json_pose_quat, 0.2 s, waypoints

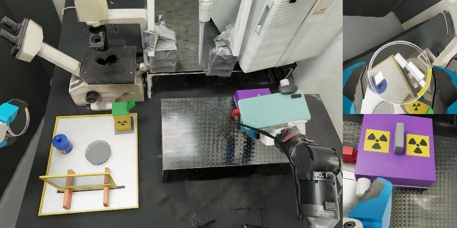R 310 -327 217, 67 -11 -74, -5 -99 11, 44. L 396 380 222, 71 5 -71, 64 -46 61, 97. Camera -3 10 856, 50 -12 -86, -14 -99 6
{"right": {"position": [0.310, -0.327, 0.217], "rotation": [0.059, 0.932, -0.004, 0.357], "gripper": 0.044}, "left": {"position": [0.396, 0.380, 0.222], "rotation": [0.179, 0.784, 0.488, 0.338], "gripper": 0.097}}

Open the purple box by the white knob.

{"right": {"position": [0.315, -0.332, 0.196], "rotation": [0.070, 0.930, 0.012, 0.360], "gripper": 0.045}, "left": {"position": [0.395, 0.379, 0.222], "rotation": [0.178, 0.784, 0.488, 0.339], "gripper": 0.094}}
